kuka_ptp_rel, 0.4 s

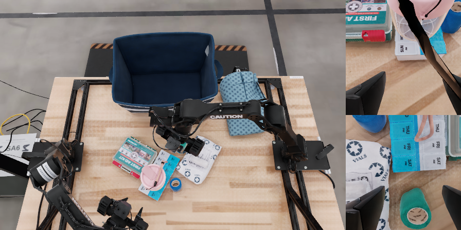R joints -5 125 112 -67 -12 -63, 10 3 111, -20 16 -97, 53 85 3, 59. L joints -52 124 94 -80 -41 -118, -201 160 93, 61 -36 -71, -52 -86 -2, 58. Camera -286 7 1015, 43 1 -90, 0 -100 -1

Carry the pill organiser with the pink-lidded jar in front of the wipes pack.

R: PTP_REL {A1 0.33, A2 3.15, A3 4.50, A4 -2.27, A5 0.52, A6 -0.51}
R: GRIP(58.5)
L: PTP_REL {A1 0.12, A2 1.71, A3 1.62, A4 -0.13, A5 0.76, A6 -0.20}
L: GRIP(57.9)
